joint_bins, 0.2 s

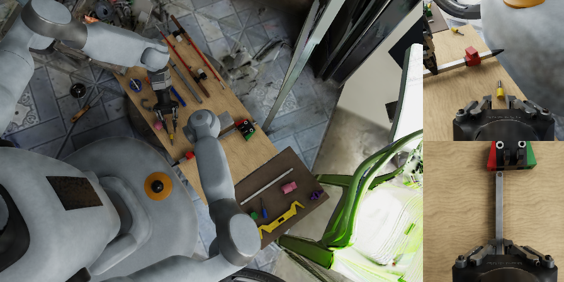R joints -11 79 -66 70 139 -16 67, 426 28 179, 5 0 -100, -7 -100 0, 12. L joints 12 -46 71 -62 -25 -31 55, 338 151 182, -31 -64 -70, -89 45 -1, 25. Camera 279 -181 1424, 13 17 -98, 81 -58 0

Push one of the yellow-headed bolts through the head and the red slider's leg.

128 128 128 128 128 128 128 0 129 126 128 129 129 128 126 62
